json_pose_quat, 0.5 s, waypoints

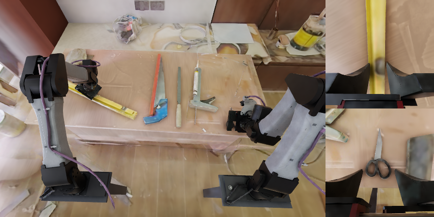R 304 -361 24, 68 -1 -73, -2 -100 0, 86. L 472 436 23, 24 54 -81, 91 -42 -1, 41. Camera -29 2 759, 49 2 -87, 2 -100 -1
{"right": {"position": [0.304, -0.361, 0.024], "rotation": [0.002, 0.931, -0.010, 0.364], "gripper": 0.086}, "left": {"position": [0.472, 0.436, 0.023], "rotation": [0.170, -0.802, -0.511, -0.259], "gripper": 0.041}}

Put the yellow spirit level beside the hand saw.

{"right": {"position": [0.327, -0.364, 0.096], "rotation": [0.006, 0.929, -0.008, 0.370], "gripper": 0.087}, "left": {"position": [0.474, 0.435, 0.072], "rotation": [0.167, -0.802, -0.509, -0.264], "gripper": 0.000}}
